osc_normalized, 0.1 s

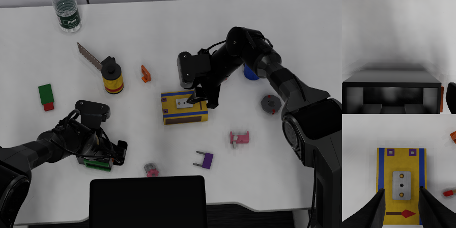R 385 -59 90, -3 48 -87, 100 7 0, 34. L 273 162 32, 26 -8 -96, -25 -97 2, 95. Camera -193 17 1144, 45 -2 -89, -5 -100 0

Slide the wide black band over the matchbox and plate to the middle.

[0.000, 0.000, 0.000, 0.000, 0.000, 0.000, 0.34, 0.000, 0.000, 0.000, 0.000, 0.000, 0.000, -0.91]
